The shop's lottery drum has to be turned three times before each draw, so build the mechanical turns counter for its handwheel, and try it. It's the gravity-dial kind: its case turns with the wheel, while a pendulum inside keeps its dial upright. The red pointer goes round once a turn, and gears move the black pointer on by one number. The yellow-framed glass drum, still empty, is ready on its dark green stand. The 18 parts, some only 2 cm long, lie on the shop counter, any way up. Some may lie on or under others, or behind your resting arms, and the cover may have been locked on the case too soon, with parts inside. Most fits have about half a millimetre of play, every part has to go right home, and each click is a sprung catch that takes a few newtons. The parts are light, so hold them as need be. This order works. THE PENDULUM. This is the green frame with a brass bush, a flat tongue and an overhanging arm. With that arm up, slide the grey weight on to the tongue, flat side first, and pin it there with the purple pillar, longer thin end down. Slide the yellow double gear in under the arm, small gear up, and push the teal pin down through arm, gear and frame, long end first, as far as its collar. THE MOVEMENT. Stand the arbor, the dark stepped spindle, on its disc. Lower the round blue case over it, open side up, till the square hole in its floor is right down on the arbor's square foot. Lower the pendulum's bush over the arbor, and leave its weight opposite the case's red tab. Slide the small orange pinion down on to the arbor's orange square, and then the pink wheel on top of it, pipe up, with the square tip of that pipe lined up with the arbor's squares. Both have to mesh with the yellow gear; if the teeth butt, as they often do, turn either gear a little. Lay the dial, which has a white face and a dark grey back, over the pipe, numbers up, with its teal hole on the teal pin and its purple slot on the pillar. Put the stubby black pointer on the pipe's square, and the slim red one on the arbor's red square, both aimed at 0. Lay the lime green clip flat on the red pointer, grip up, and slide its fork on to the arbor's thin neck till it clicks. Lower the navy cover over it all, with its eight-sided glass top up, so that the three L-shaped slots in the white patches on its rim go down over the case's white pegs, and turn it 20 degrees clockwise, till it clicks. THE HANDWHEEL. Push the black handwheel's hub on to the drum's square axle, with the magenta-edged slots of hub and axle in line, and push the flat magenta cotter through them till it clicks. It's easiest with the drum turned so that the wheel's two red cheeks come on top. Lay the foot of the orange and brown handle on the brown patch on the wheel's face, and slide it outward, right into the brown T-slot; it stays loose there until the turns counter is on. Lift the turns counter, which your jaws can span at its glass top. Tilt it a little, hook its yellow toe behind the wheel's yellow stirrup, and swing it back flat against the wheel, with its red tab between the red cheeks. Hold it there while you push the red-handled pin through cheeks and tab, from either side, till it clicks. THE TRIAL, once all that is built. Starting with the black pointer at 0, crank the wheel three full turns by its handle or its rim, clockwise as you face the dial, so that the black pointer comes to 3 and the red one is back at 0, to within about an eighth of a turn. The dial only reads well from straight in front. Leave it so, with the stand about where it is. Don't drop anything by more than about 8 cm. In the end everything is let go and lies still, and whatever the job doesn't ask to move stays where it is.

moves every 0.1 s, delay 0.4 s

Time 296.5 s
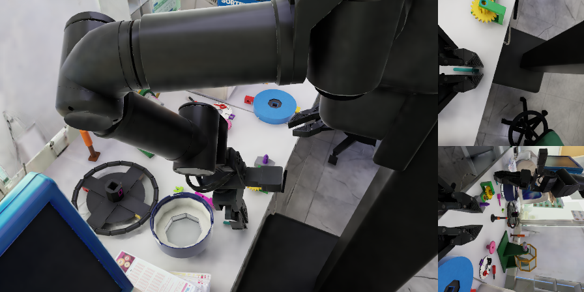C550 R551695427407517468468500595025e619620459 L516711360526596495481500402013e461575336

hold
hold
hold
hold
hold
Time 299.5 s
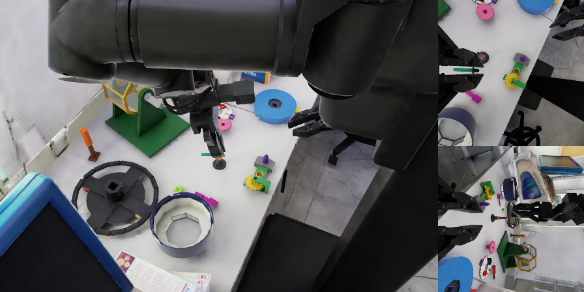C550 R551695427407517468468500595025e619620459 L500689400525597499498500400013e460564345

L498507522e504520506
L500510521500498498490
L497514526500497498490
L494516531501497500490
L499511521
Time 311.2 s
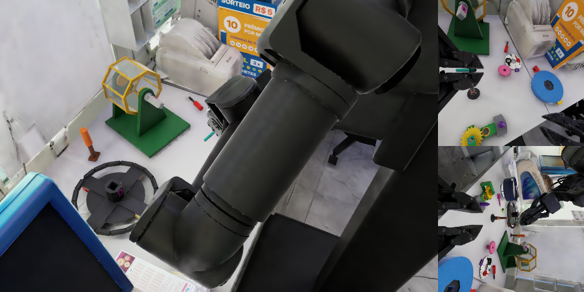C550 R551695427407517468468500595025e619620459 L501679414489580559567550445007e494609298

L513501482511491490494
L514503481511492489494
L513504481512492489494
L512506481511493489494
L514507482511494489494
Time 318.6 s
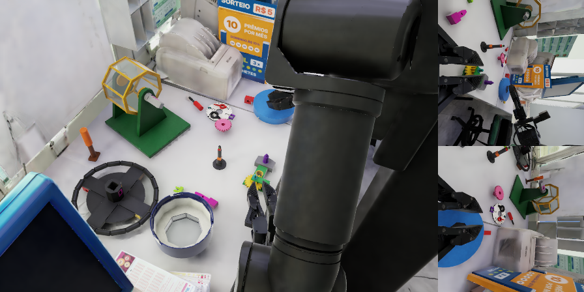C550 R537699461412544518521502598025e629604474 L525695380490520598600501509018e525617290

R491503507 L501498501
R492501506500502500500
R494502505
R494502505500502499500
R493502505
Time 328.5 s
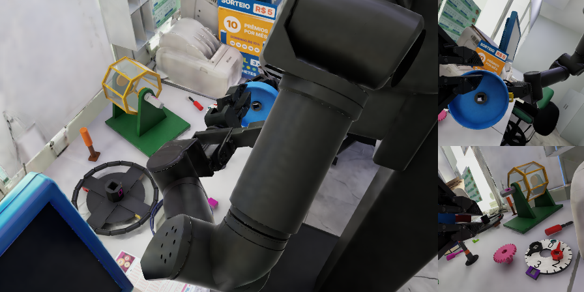C550 R499686432412530463540588475014e620612475 L516657427536509593540588476019e501614297

L503502507
L503501507
L502501504
L501501502500501499481
L500501501500501499481
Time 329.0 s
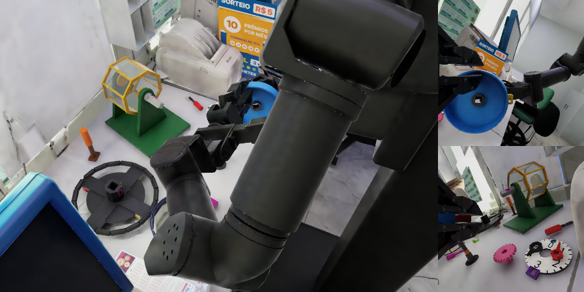C550 R499686432412530463540588475014e620612475 L517657429536509593540588476019e502615299

L500501501500500500489
hold
hold
hold
hold
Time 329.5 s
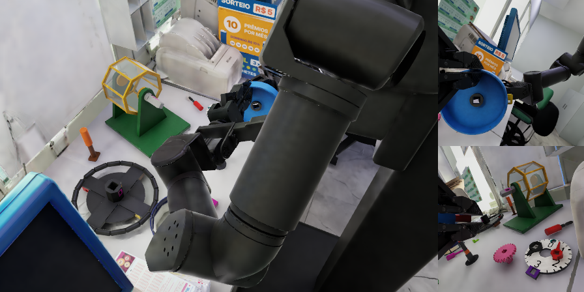C550 R499686432412530463540588475014e620612475 L518658431537509593541588475005e502616300

hold
hold
hold
R500500500500500500514
R500500499500500500511
R500500500500500500509
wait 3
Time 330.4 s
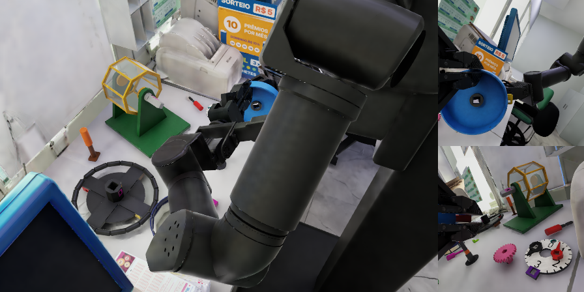C550 R499686431412530463540588475018e620612475 L518658431537509593541588476005e502616300

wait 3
R510497505
R521494509
R529492512
R531491512
R532491512 L494497497493499498496
R533491512 L489495495486497495496
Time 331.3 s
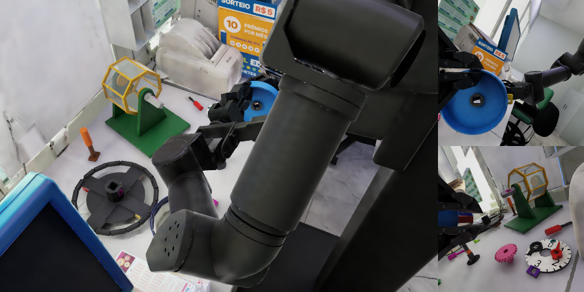C550 R501685433412530463540588475024e621610476 L518658431537509593541588476005e502616300

R524481508 L489493494485497495496
R515471505 L492494493485498495496
R507475501 L495494495491499497496
R504490499e504492501 L494495496490498497496
R502498499e504500497 L490497495485497496496
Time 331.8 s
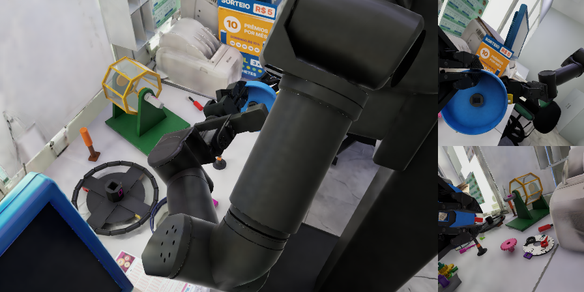C550 R516679439412530464540588475024e628597484 L515657430534520592546582465005e501613296

L490494494485496496496
L489495494485495496496
L490497495485495496496
L489498495485495496496
L489500496486494496496
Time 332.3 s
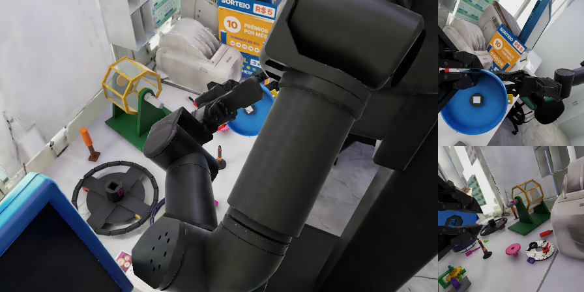C550 R519672440412530463540588475024e630589488 L510656427532540586555566449005e499608291

L488501496486494497496
L490502497486493497496
L489501498486493498496
L491503498486493498496
L491505499487492498496e496514523
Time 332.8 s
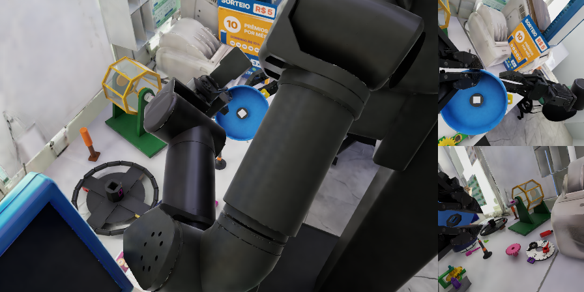C550 R519672440412530463540588475024e630589488 L504658424528559576565546440005e497605290

L492507499487492498496e496515525
L492509499487491498496
L492511500487491499496
L491512500487491499496
L490515499487491500496
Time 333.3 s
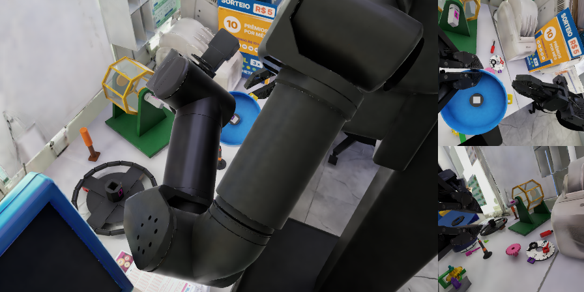C550 R519672440412530463540588475024e630589488 L497663420520578559576525441005e494609298

L489517499487491501496
L491519499487490501496
L490519499487490501496
L495510501493495501496
L495509501495496501496
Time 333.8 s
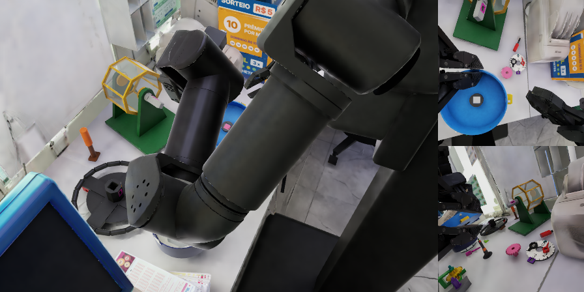C550 R519672440412530463540588475024e630589487 L491671416513591540587509452005e489614313

L494514498493495501496
L495513499493495501496
L499507500496497500496
L508512499497499498496
L503510500
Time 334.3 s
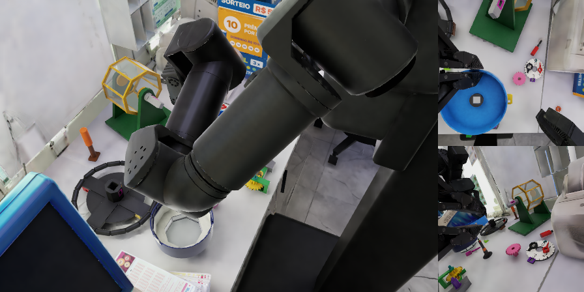C550 R519672440412530463540588475024e630589487 L486679414507597524594502465005e486614326

L502508501
L502507500e512508500
L502507500e513509500
L505510499499499498496
L503507500
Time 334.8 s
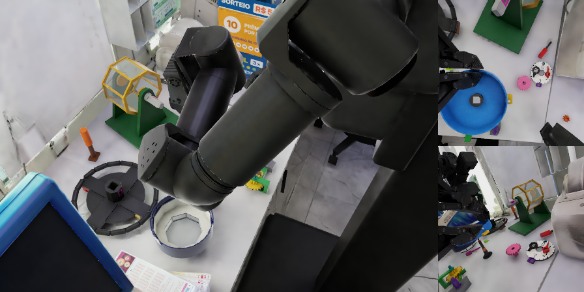C550 R519672440412530463540588475024e630589487 L484684414505598517595501469005e490618331

L501503501
hold
hold
hold
hold
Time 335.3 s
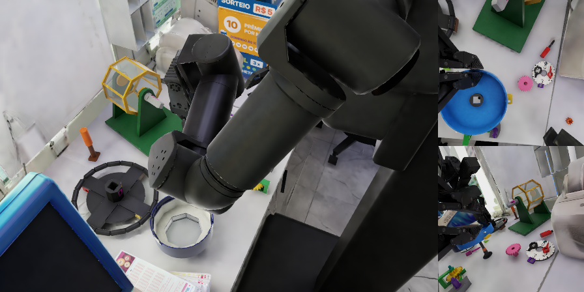C550 R519672440412530463540588475024e630589487 L484688414505599516595500470005e493621331

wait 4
L501501500
L501504499
L500506499
L500505499
L500505500e513508501
L500506501e516509501
L505508499
L503507499
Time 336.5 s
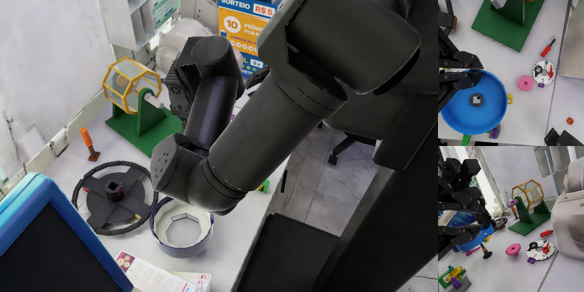C550 R519672440412530463540588475024e630589487 L485689414506598517595500470005e495622330

L500507500
L500506499
L500505500e512506501
L499506500e514507501
L504507499
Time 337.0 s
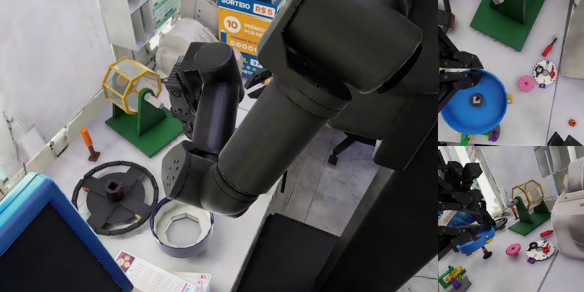C550 R519672440412530463540588475024e630589487 L485692414505598517595500470005e499625330

L502506499
L500506500
L500506500
L500506500e510504501
L500506500e511505502
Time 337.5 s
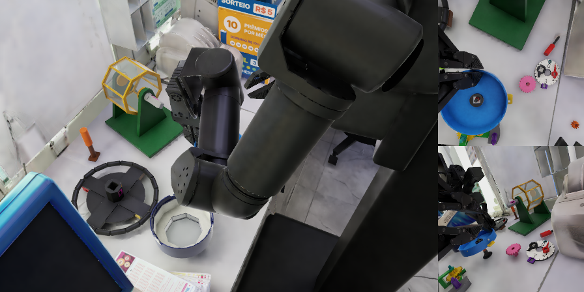C550 R519672440412530463540588475024e630589487 L485695414506598517595500470005e503627330

L503506499
L501506499
L499507500
L500506500
L500505500
